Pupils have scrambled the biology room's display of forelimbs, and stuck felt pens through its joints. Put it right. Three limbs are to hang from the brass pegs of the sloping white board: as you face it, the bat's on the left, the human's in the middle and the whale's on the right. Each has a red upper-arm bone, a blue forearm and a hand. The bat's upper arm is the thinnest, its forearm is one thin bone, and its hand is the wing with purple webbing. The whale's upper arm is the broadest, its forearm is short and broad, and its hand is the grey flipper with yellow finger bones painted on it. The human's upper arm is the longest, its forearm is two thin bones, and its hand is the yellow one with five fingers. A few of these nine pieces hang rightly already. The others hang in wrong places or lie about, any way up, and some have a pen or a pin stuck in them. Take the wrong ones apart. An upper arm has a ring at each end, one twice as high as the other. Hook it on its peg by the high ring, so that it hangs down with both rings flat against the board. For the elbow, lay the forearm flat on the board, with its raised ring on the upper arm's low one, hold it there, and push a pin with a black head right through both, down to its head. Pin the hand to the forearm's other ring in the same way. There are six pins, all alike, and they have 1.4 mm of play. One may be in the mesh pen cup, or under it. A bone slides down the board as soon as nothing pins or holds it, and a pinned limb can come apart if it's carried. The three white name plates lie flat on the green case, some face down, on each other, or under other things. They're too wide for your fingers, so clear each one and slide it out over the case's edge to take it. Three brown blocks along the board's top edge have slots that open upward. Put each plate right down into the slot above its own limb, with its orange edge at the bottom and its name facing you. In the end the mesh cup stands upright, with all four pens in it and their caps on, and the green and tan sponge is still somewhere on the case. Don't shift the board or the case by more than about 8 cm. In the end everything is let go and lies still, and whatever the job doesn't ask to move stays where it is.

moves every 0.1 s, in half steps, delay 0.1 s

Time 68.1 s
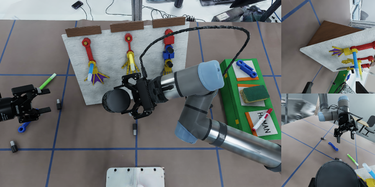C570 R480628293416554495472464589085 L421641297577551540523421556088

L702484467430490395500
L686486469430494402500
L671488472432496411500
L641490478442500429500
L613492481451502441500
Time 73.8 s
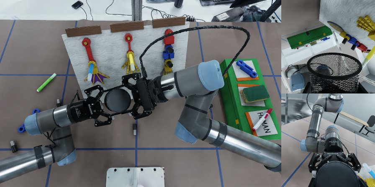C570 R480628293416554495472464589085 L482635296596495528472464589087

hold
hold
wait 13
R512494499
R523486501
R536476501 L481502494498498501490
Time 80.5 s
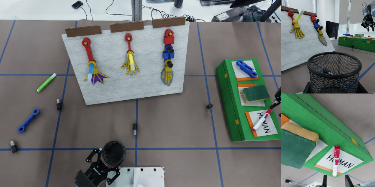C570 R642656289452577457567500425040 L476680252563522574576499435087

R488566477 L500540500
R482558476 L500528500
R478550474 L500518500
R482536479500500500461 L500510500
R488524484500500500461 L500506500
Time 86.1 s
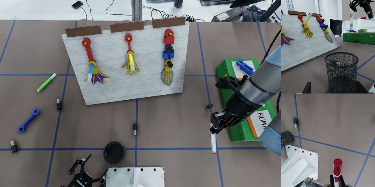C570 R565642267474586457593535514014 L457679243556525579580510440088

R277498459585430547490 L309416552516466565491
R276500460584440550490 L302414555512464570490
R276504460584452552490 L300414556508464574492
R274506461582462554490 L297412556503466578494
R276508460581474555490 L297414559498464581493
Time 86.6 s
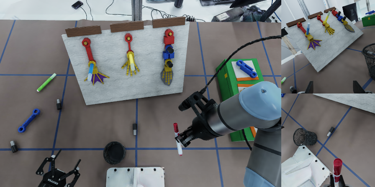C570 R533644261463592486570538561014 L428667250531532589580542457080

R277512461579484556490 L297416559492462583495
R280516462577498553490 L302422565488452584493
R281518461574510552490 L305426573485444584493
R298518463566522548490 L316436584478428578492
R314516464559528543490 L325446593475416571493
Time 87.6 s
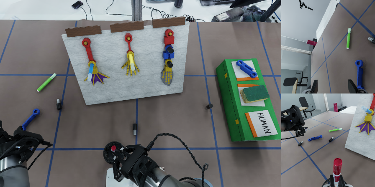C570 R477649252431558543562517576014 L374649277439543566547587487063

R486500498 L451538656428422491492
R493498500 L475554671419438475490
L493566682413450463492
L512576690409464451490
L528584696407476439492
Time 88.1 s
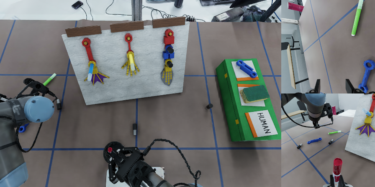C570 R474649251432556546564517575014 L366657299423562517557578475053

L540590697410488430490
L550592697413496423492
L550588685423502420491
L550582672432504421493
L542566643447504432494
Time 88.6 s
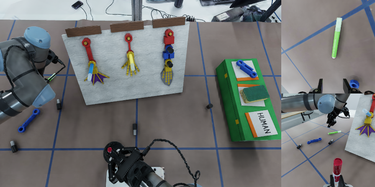C570 R474649251432556547564516575014 L371672327449582476580536452043

L534554617458502444500
L524534579473502460500
L515520551484500475500
L509508528492500486500
L505502516497500492500
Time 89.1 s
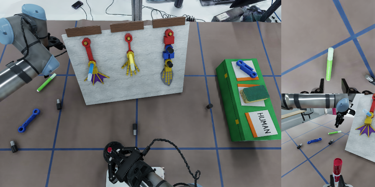C570 R474649251432556546564516575014 L376680343471586459585502447038

L502500509
L502498506
L501498504
hold
hold
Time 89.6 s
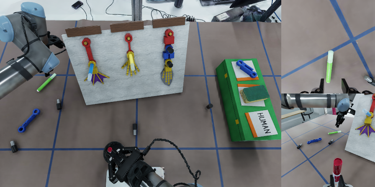C570 R474649251432556546564516575014 L376680344474587458585500447038

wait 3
R502512499 L497518500500504500500
R502524499 L496534501500506500500
R502550499 L494556499500508500500
R502572499 L491572494498510501500
R502588499 L490572490498508501500
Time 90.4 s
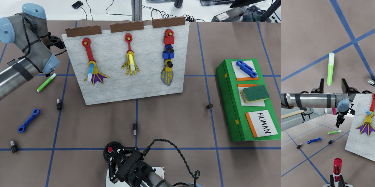C570 R474651251432556546564516575014 L376683345473587459584500445038

R500596500 L488568487498506501500
R500592500 L488562484
R500584500 L487556480
R500562500 L488542481500502500462
R500540500 L492528486500500500462
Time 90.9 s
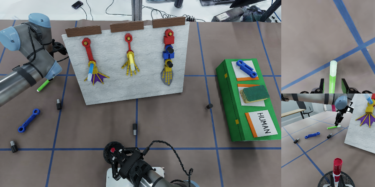C570 R474664251432556546564516575014 L375692344471587459582500442038

R498522501 L494518489500500500462
R498510501 L495512494
R497504500 L496508495498500501471
L496506495498500501486
L498506494498500501486
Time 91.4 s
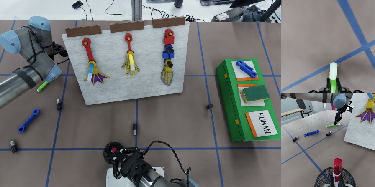C570 R474668251432556546564516575014 L374694343471587460582500442013

L498506494498500501487
L498506494
L498504494
L496504495
L499504496
L498504494
L499504496
L498504494
L499504496
L498506494
L498506494
L498504494
L498504494
L496504495
L499504496
L499504496
L498504494
L498504494
L498504494
L498504494
L499504496
L499504496
L499504496
L498504494
L498504494
L498504494
R500500500500500500514 L498482494
R500500500500500500513 L498460494
R500500500500500500513 L505436486504506495490
R500500500500500500513 L511416482508510491490
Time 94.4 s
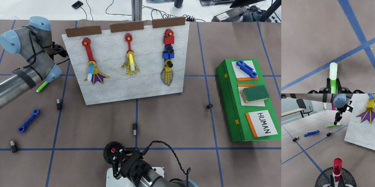C570 R474668251432556546564516575016 L374693342471586459582500442013

R500500500500500500508 L526410458518522481490
L541410435525532474490
L563408403533542463490
L584404378538552457490
R509480496 L604404358537556453490
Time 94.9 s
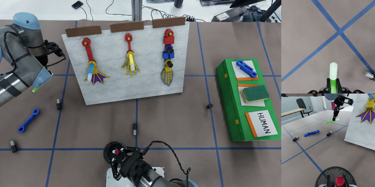C570 R474668251432556546564516575027 L378680335476593471574498433013

R516458491 L618402347537558450490
R530438487498500501500 L631402345536558451490
R544424485494500502500 L640404343533558451490
R567434493485502504500 L647408346530556450490
R587446500475506506500 L651410348527554450490
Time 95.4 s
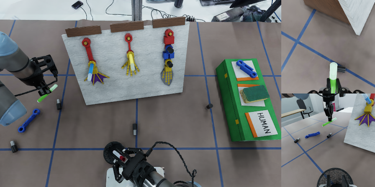C570 R477662250431556546564517575026 L396667314496600494550497413013

R622466514459510505505 L655412350525552449490
R652482524446516505505 L658414350522550449490
R681492535435524503508 L661416351519546448490
R700498541428530501508 L661418351517544445490
R711502543424538499507 L657422356512540446490
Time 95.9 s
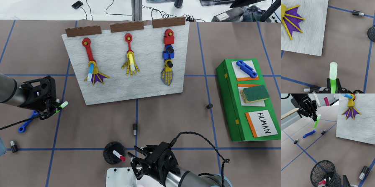C570 R496657252432564537568534565031 L419654291522597505524500403013

R718502545422544496506 L655428360509538446490
R722504544423552490506 L645436373505534449490
R722504544423556487506 L635444383501530452490
R725504545424564484506 L620454396498526457490
R725502545425572483505 L608462407496522461490
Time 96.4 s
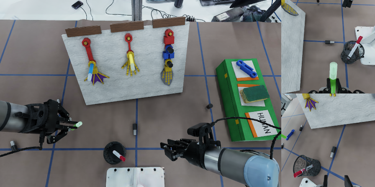C570 R529658259441578523580552530038 L442644271548588503505500400013

R725502545427580482506 L601470415495520464490
R725502545427586479506 L598478420494520465490
R725502545430594480507 L594484425493518468490
R725502545432600478506 L594488428490518470490
R721502543436606481507 L587494436489516471490
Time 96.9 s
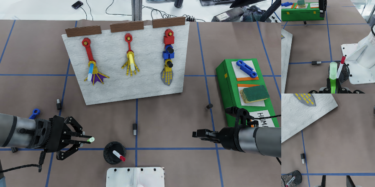C570 R562659266457589512586545475045 L458640259564576494494498400013

R718502542438612481505 L583500441488516474490
R713504541441614481506 L573504451489514478490
R709504539444616485505 L565508457488514481490
R692504537448612487505 L554508465489512486490
R677504533454606489500 L547510470490510487490
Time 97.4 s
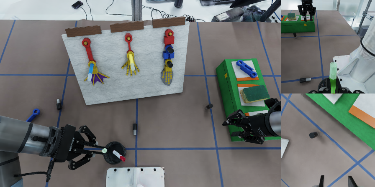C570 R595659273470595503558521422052 L469639251573567485486493401013

R643502528462590493500 L532508479494506492490
R616502521471574494500 L522506486496504495490
R578502514480550497500 L511504492
R549502509488532497500 L506502495
R528502504493516498500 L503502498
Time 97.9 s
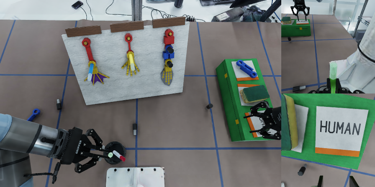C570 R615660277474597497519502402056 L474640248575563481482491402013

R516502501496508498500
R508502501
R504502499
hold
hold
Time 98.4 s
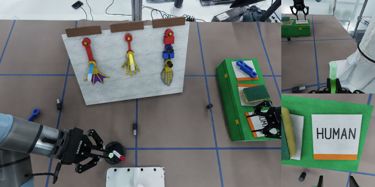C570 R617660277475597496514500401056 L474640247575563480482491402013

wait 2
R503520500 L502518499
R506540501 L503536498
R506552501 L506562498
R504558502 L506582498
R501550502 L504594499
R500542503 L503598500
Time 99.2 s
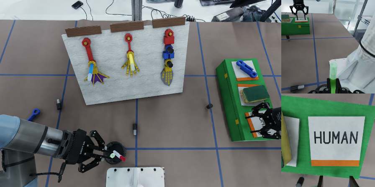C570 R619665277475597496514499401056 L475647247575563480482491402013

R498532501 L501600502
R497526502 L500600500
R496520501 L500592500
R496516501 L500582500
R496510501 L500558500
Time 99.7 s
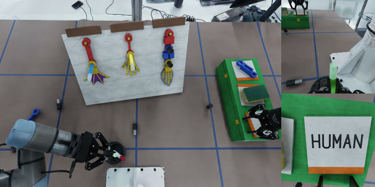C570 R619670277475597496514499401056 L475662247575563480482491402013

R496506501 L500538500
R497504502 L500520500
R498504501 L501510502
R498504501 L501504502
R498504501
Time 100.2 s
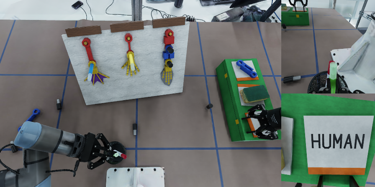C570 R619671277475597496514500401056 L475668247575563480482491402013

R498504501
R498504501
L500496500
R498504501
R498504501
R498504501
R498504501
hold
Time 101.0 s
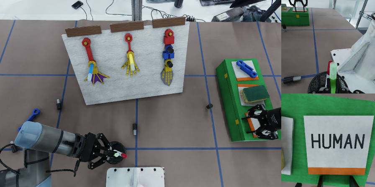C570 R619671277475597496514500401056 L475668247575563480482491402013

hold
R498504501
R498500501 L500502500500500500514
R500498500 L500500500500500500513
R504498502 L500500500500500500513
R508498501 L500500500500500500513
R514498502 L500500500500500500511
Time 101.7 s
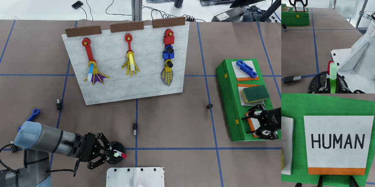C570 R619671277475597496514500401056 L475668247575563480482491402021

R517498502
R522498503
R522498503
R525498504 L491482502
R525498504 L485462504
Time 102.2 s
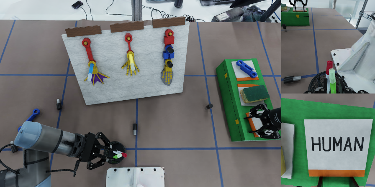C570 R622671278475597496514500401056 L475668247575563480482491402026

R525500504 L479436506496498501500
R525500504 L476418508492494503500
R525500504 L482406509483484510500
R527500503 L487398510475474516500
R527498503 L498394511463460525500
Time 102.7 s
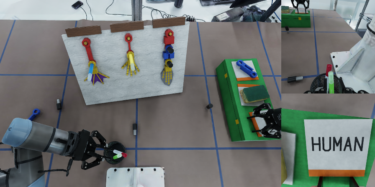C570 R625671278475597496514500401056 L472659248574564480485487402026

R527498503 L510392513454446532500
R527498503 L521404522446436535505
R526500505 L533416531442430536505
R526500505 L550442550439422538509
R526500505 L565464567436418538509
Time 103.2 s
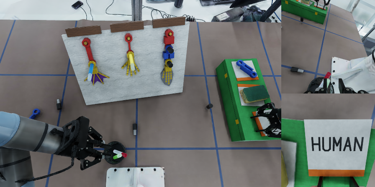C570 R629671279475597496514500401056 L474644251569571484515464408028

R525500504 L578494584437414539510
R527500503 L587518597437412539508
R527500503 L587550600441410544509
R527498503 L581572599443410547507
R525498504 L566598585447412557507
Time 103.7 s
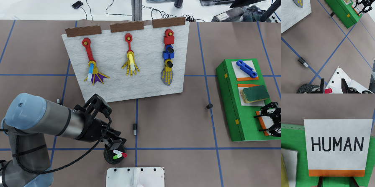C570 R633671279475597496514500401056 L486644263559580487560446440038

R525498504 L552616573452414563505
R520500503 L535634557456416572500
R514500502 L522646543463420577500
R508500501 L509644528470428580500
L501640514476436578500
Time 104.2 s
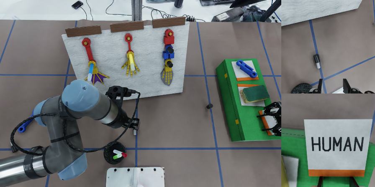C570 R637671280475597496514500401056 L493662274535593487592464487044

L495616506483450568500
L494594502487462557500
L494562499491476539500
L497538500495486524500
L499520498497492512500
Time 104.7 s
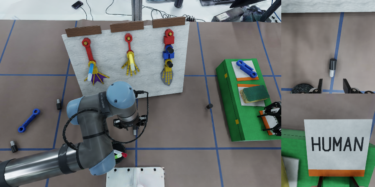C570 R637671280475597496514500401056 L492679276506598484599496513044

L500510497499496506500
L500506497
L502502496
hold
hold
